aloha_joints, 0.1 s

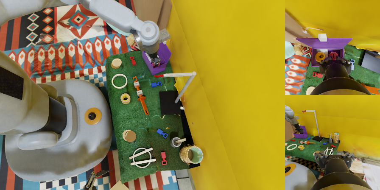R joints -118 75 71 137 19 -31 -36, 311 -328 177, 81 20 -55, 26 -96 4, 102. L joints -2 -53 53 -74 -140 32 -67, 593 220 29, 20 5 -98, 25 -97 0, 17. Camera 422 -247 848, 7 34 -94, 98 -19 0
[-0.033, -0.932, 0.929, -1.287, -2.447, 0.566, -1.161, 0.17, -2.068, 1.313, 1.239, 2.387, 0.327, -0.546, -0.624, 1.00]

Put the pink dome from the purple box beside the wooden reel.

[-0.034, -0.932, 0.930, -1.287, -2.447, 0.565, -1.161, 0.41, -2.068, 1.313, 1.239, 2.387, 0.327, -0.546, -0.624, 1.00]
